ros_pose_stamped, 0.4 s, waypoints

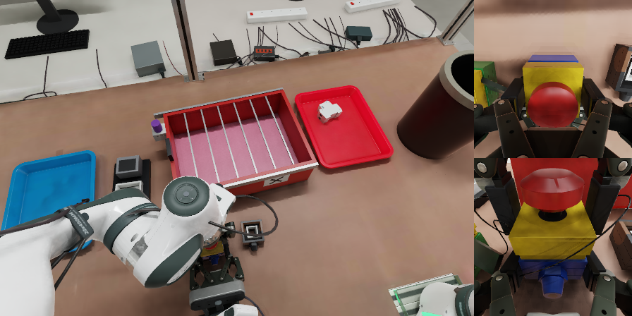R 286 38 19, 94 0 -35, 0 -100 -1, 63. L 293 38 62, 0 0 -100, 0 -100 0, 63. Camera 143 -7 790, 47 -10 -88, -22 -98 -1
right_pose: {position: {x: 0.2861, y: 0.0380, z: 0.0186}, orientation: {x: -0.820, y: 0.004, z: -0.572, w: 0.001}}
right_gripper: {position: 0.0631}
left_pose: {position: {x: 0.2933, y: 0.0379, z: 0.0623}, orientation: {x: 1.000, y: -0.002, z: 0.001, w: 0.001}}
left_gripper: {position: 0.0630}

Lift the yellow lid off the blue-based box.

right_pose: {position: {x: 0.2860, y: 0.0380, z: 0.0188}, orientation: {x: -0.820, y: 0.002, z: -0.572, w: 0.000}}
right_gripper: {position: 0.0230}
left_pose: {position: {x: 0.2932, y: 0.0381, z: 0.0850}, orientation: {x: 1.000, y: -0.002, z: 0.000, w: 0.000}}
left_gripper: {position: 0.0223}
